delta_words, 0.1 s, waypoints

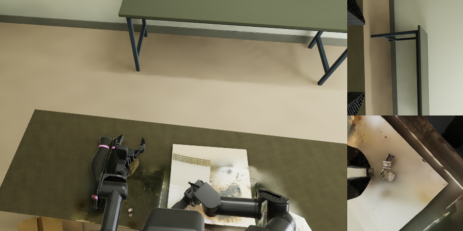R 102 1322 234, 0 100 -1, -67 1 74, 14. L -219 1226 567, 14 26 96, 99 1 -15, 105. Camera 1374, 1 87 50, 100 -1 0

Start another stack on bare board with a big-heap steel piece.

R left 2 up 2 away 21 tipaway 1 close 14
